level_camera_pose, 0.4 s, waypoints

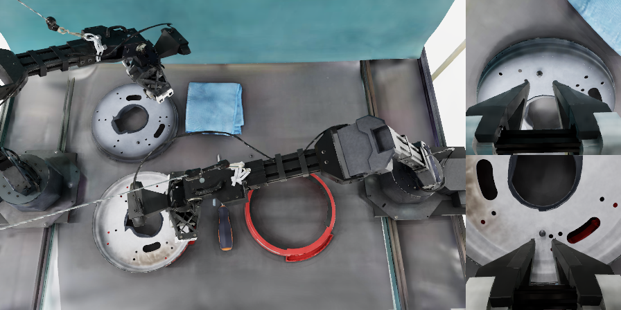R -125 888 174, -28 96 -5, -17 0 99, 16. L -207 890 504, 0 100 0, 66 0 -75, 25. Camera 958, 1 94 34, 100 -1 0
R469722294472596495483500599016 L448722376500600500566500425025

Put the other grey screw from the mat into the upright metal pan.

R475706300469595498492499600024 L448722376500600500566500425024
